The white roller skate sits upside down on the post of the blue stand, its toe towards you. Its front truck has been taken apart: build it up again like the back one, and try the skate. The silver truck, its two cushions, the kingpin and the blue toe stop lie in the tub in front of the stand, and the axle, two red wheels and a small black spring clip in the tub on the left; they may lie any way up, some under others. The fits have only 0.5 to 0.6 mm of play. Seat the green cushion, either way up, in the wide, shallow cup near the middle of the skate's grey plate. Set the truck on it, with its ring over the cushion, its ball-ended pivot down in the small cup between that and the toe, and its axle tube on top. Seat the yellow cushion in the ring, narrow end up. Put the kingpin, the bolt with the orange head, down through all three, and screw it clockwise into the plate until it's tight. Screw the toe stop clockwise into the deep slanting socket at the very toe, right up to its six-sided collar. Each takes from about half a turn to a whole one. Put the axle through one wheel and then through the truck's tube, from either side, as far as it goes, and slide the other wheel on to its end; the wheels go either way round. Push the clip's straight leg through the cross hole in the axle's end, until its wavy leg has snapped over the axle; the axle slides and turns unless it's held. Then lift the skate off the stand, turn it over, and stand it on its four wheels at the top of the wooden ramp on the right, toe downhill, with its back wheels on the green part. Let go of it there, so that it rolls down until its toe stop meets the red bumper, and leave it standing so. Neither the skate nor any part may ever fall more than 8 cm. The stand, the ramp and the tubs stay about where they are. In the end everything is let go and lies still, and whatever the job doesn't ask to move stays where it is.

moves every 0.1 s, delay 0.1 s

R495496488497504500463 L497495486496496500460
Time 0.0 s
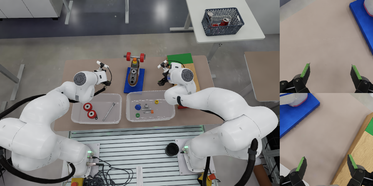C564 R543767411478586546574484566088e601658291 L436768407516585550587512453087e397658280

R489492477493508500463 L495491472492492500460
R487489473493509499466 L494487466491492501460
R489489475493509499476 L494487467492492501460
R490492475493510499487 L494491468491491501465
R489490476493509499500 L494490469492491501474
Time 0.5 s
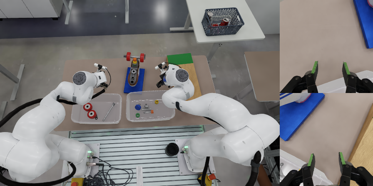C564 R538764399484591539582490556052e601658282 L435764394510591540593506463051e395660266

R489489475493509499500 L494487468492491501484
R489491474492510499500 L494489467492491501493
R488491475493509499500 L495490469492492501500
R487489475493509500500 L494488469492492500500
R488490474492510500500 L494489468491491500500
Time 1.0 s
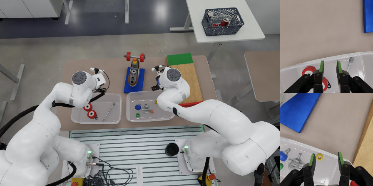C564 R533759386492595529590495543051e602660274 L432758377504596527597502478029e392665251

R488490475493508500500 L495488469491491500500
R487489475493508499500 L496488468492491501500
R487490473493510500500 L495489467491491501500
R487491475493509499500 L495489469492492501500
R488490475493509500500 L495488469492492500500
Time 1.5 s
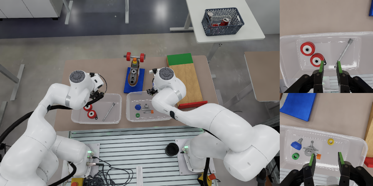C564 R527754373496598518596499528051e602661271 L430753361500599512600500494029e390670241

R489491475493509500500 L495489471492492500500
R489491477493508500500 L495490472493493500500
R493494485496505499500 L497492483495495500500
R494495488497504500500 L499497493498498500500
R494496488497504500500
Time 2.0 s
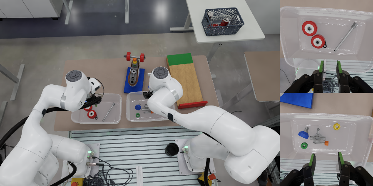C564 R523751362499600508599500515051e602661269 L429748349500600500600500505029e389674235

R493495487496504500500
R495495490497504500500
R496497493498503500500
R496498493498502500500
R496498493498502500500
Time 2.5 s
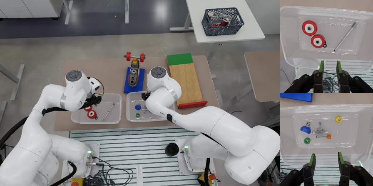C564 R521749357500600503600500509051e602662269 L429748349500600500600500505029e389674236

R496497493498502500500
R496497493498503500500
R497498496
R499499499
hold
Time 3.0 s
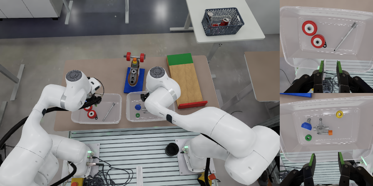C564 R519748355500600500600500505051e602661269 L429748349500600500600500505029e389674236

hold
R492513498499507500492
R484525496499513500492
R485524497499510500494
R486521498500510500500
R485522497499514500500
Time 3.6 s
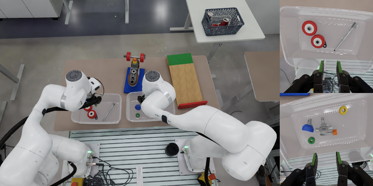C564 R515756353500600499600500491043e598660273 L429748349500600500600500505029e389674236

R485522497499510500500
R485523498499511501500
R485523498500515501500
R486521495500510500500
R487521498500509500500
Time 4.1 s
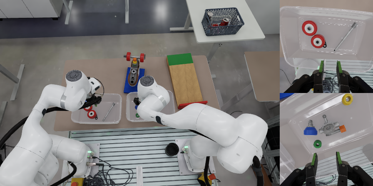C564 R507768351499600497595500469043e593659280 L429748349500600500600500505029e389674236

R489517500499511500500
R485522497499510500500
R492512500500506500500
R494507501500505500500
R494508499500505499500
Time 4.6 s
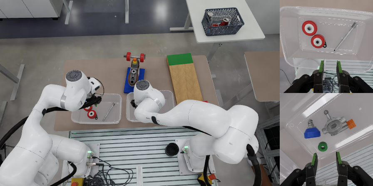C564 R503776350498600496589499454043e589659287 L429748349500600500600500505029e389674236

R492511498500505500500
R494509500500504500500
R496506500500504500500
R496507499500503500500
R495507500500503500500
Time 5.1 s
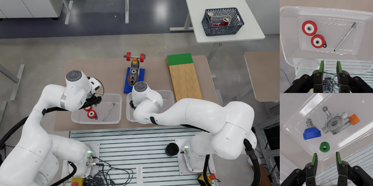C564 R500780348498600495585499447043e587659291 L429748349500600500600500505029e389674236

R496506501500503500500
R496504501501503500500
R498502500
hold
hold
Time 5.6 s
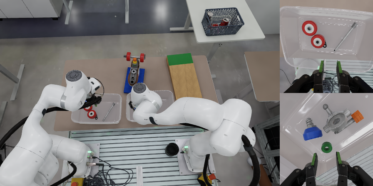C564 R498782348498600495583499444043e586659294 L429748349500600500600500505029e389674236

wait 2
R500508500
R500514500
R499518500
R499509501
R499506500
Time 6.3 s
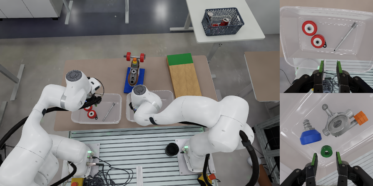C564 R499787348498600495583499444043e585659297 L429748349500600500600500505029e389674236

R500506499
R500509499
R499509500
R499508500
R499508500
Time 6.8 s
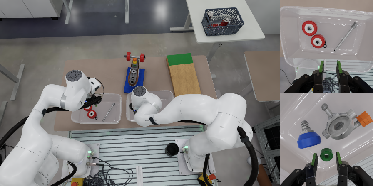C564 R499791348498600496583499444043e584660300 L429748349500600500600500505029e389674236

R500505500
R499502500
hold
R500500500500500499460
R500500500500500499460
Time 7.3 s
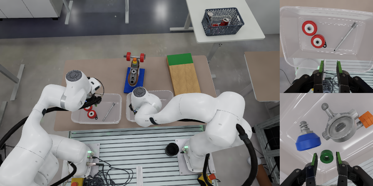C564 R498792348498600496583499444041e584660302 L429748349500600500600500505029e389674236

R500500500500500500461
R499500500499500500471
R500500500499500500471
R500500500500499500471
hold
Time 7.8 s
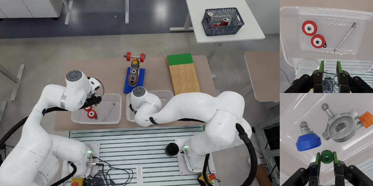C564 R498792348499600495583498444029e584660302 L429748349500600500600500505029e389674236

hold
hold
hold
R500480503500499500490
R500461507500497500490
R499448520500492500490
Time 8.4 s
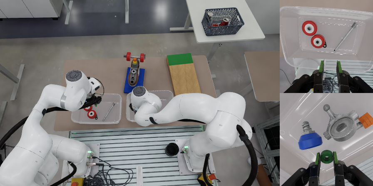C564 R498788349498600496584499445029e584660301 L429748349500600500600500505029e389674236

R499452530499488500490
R498458539498487501490
R499457540499487500490
R497455536502487499490
R498456535504487499490
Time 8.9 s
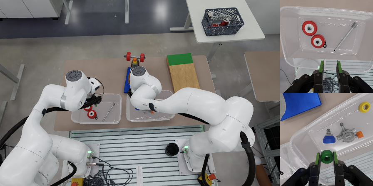C564 R497764365498600496593500464029e587659297 L429748349500600500600500505029e389674236

R498458538506487499490
R498459541507487498490
R497470538507490497490
R497481535506493498490
R497488534506494498490
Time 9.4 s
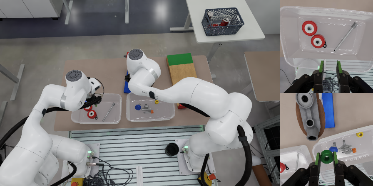C564 R495744384500600508599501485029e586659303 L429748349500600500600500505029e389674236

R497491523504497499490
R497494524504499499490
R497496530505499499490
R495496536506500499490
R496498527504500499490
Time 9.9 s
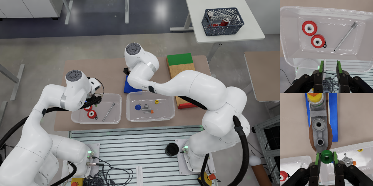C564 R493741399501598518599501489029e585661311 L429748349500600500600500505029e389674236

R497501520503500499490
R498503516503500499490
R498505517
R498505514502500500490
R498502511
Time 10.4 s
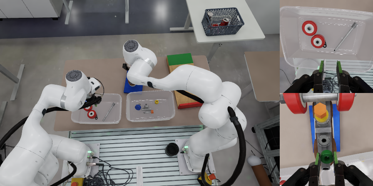C564 R491742408502597522599501489029e583663318 L429748349500600500600500505029e389674236

R499502509502500500490
R499502509
R499502509
R499502509501500499490
R499502507
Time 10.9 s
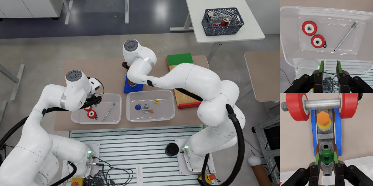C564 R490743412501597524599501489029e583664321 L429748349500600500600500505029e389674236

R500501504
R501500503
R501499502
hold
hold
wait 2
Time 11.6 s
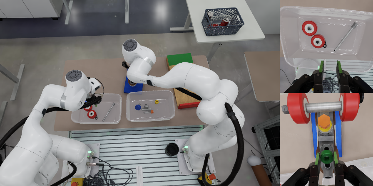C564 R490743413502597525599501489029e582665322 L429748349500600500600500505029e389674236

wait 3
R500504501
R500507503501500500490
R500509504
R500508503
R500507502501500500490
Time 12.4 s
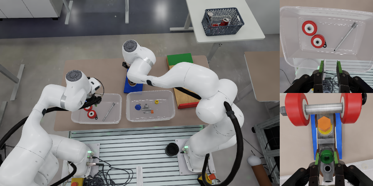C564 R490746414502597525599500490029e582665323 L429748349500600500600500505029e389674236

R499507503
R499505502
R500503501
R500502499
R500503498
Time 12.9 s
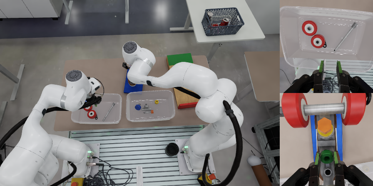C564 R490748415502597526599500490029e582666324 L429748349500600500600500505029e389674236

R500503498
R500503501
R501504502
R501504502
R500503502
R500503502
R500502502
R500502502
R500502502
R500502502
R500502502
R500501501 L504495503502508501500
R500500501 L507490506505515502500
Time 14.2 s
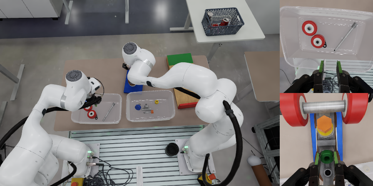C564 R490750414503597526599500490029e582666324 L429748349500600501600500503029e389674236

R500499501500500500514 L510487508506518502500
R500499501500500500514 L509488507506518502500
R500499501500500500514 L508488508506518502500
R500500500500500500507 L508487508506518502500
R499494497 L509488507505518502500
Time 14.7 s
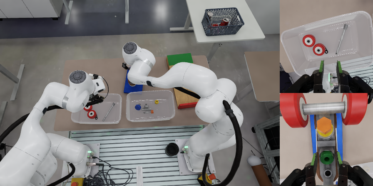C564 R490749415503597526599500490044e582666324 L433741353497599511596506471029e385674237

R500488496 L509488507505518501500
R502476489499500500512 L508488507505517501500
R503470483498499501512 L507489507505517501500
R502476485498499501510 L505493505504511501500
R508495480497498502500 L505494504504509501500
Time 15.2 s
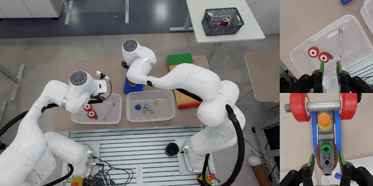C564 R490740411502597526600501490056e583664319 L437735357499598520582512444029e381674238

R513510473495496503500 L505493504504511501500
R517510468495496505500 L506491504504512501500
R516507467495496505500 L505491504504512501500
R516511468494496505500 L506491505504513501500
R516513470494496504500 L506492505504513501500
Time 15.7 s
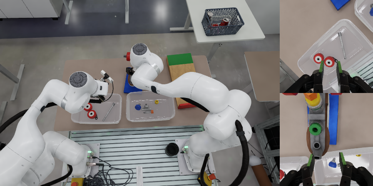C564 R497743397495598517600505497056e587660305 L440731359501596527568519429029e378674239

R515515471495496504500 L505492505504512501500
R513517471495496505500 L506491505504512501500
R513520473495496505500 L506491504504512501500
R513521475495496505500 L506491504504512501500
R511523475494496505500 L506492505504513501500
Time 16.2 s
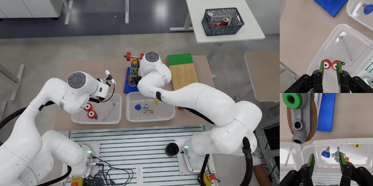C564 R505752383488599506599512503056e591658293 L443727362505595532550526417029e374674241

R511524477495496505500 L506492505503512500500
R511524477495496504500 L506492505503512500500
R511524476495496504500 L506491505504513501500
R511524477495496505500 L507492505504512501500
R511524478495496505500 L506492505504512501500
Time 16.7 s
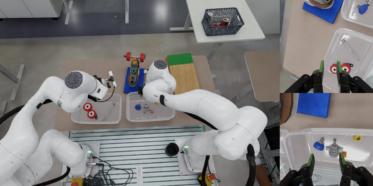C564 R511764372481598494598519509056e593658288 L446722365511592537530532410029e370674243

R511525477495496505500 L506492505504513501500
R510524478495496504500 L507492505504512501500
R507513488498498503500 L508490506504514501500
R502502496 L509488507505517501500
R499497500 L510487508505519501500
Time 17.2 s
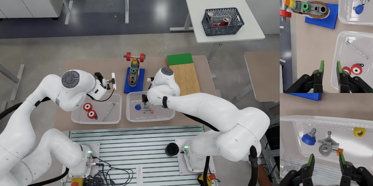C564 R516775363476596486596525513056e595658287 L450717368517590540506540408029e366674246

L510488507505519502500
L510488507505518502500
L510488508506518501500
L506493505503511500500
L505495504502509500500
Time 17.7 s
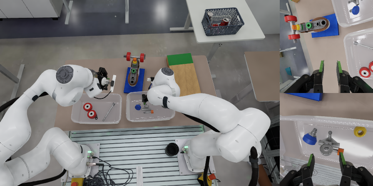C564 R516774363476596486596526513056e595658286 L455711372527587541476548416029e361673253

L506493504504511502500
L507491504504511501500
L504496503502506500500
L503497502501506500500
L504496503502507501500
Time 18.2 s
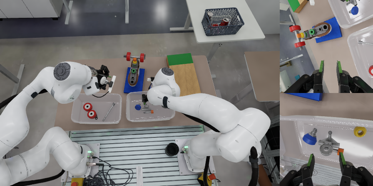C564 R516774363476596486596526513056e595658286 L457708373532586541462551423029e359673256

L505494503502508500500
L505494503502508500500
L504496503502507500500
L503498502501504500500
L502500501
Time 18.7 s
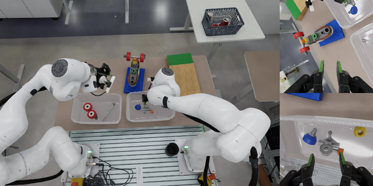C564 R516774363476596486596526513056e595658286 L458706375536585539452553430029e357673259

hold
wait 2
R498508499498500500500
R496514499497500500500
R495517501496499500500
R496508503
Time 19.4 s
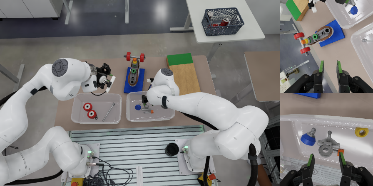C564 R515778362476596483596526513056e594658289 L459706375536585539452553430029e357672260

R497505501
R498505499
R497509498
R496509500
R496508500
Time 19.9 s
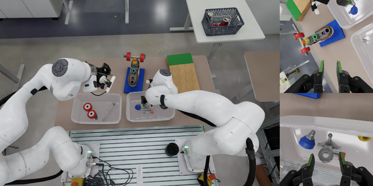C564 R514781362476596482596526513056e593658293 L459706375536585539452553430029e357672260

R497508500
R498506499
R498503500
hold
R499500501500500500460
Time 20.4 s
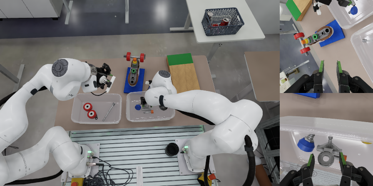C564 R514784362476596482596526513056e592658295 L459706375536585539452553430029e357672260

R499501500500500500460
R499501500500500500460
R499501500500500500460
R500501501500500500464
R500501501500500500464
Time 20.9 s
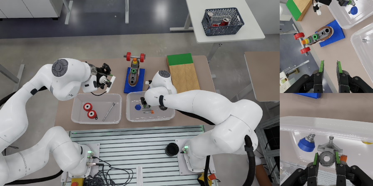C564 R513783362476595482596526513036e592658295 L459706375536585539452553430029e357672260

R500501500500500500464
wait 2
R500490505497502501490 L515501501500500500506
R500479510493503502490 L530503502500500499506
R499473512492502503490 L536504503
R499471506490503504490 L535503504500500499500
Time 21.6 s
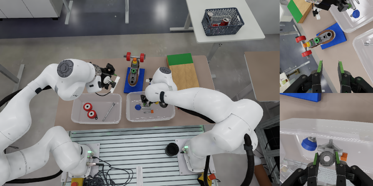C564 R513779364474594478596528509036e592658296 L466707375537584539452554430036e360670263

R499471499489504505490 L532501503
R500469499489503505490 L532502502500501499500
R501465500489503505490 L531510506
R499463498487504505490 L530514509500500498500
R499468499489504505490 L524514508
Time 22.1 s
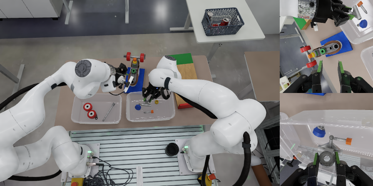C564 R513765365466586462593535496036e594658298 L482710378538583540452555431036e369664270

R500468500489504505490 L512507504
R499467499488505505490
R499469500490503505490 L498497499
R499468503489503505490
R496467502487504506490
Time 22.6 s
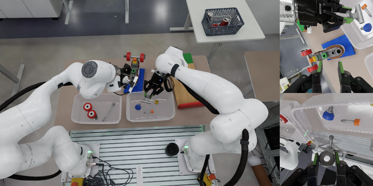C564 R513750365457575450590540482036e595658300 L486712379539583540453555431036e373662273

R497471504490503505490
R496472508490504504490
R490470509487505505490
R494474511489503505490
R495478515490503505490
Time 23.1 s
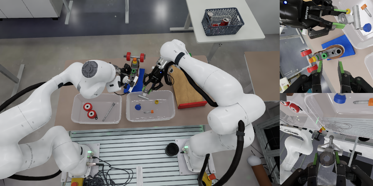C564 R509736368446558438584541465036e594659307 L486712379539583540453555431036e373662272

R488476516488504505490
R489476516490503505490
R492479518490502505490
R490479516490504505490
R489477517490504505490
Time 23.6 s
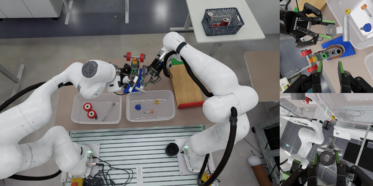C564 R504727376439542433579539452036e592662319 L486712379539583540453555431036e373662272

R496486510495501503490
R496487506496500502490
R495487507495501502490
R495486509495502503490
R497489508496501503490
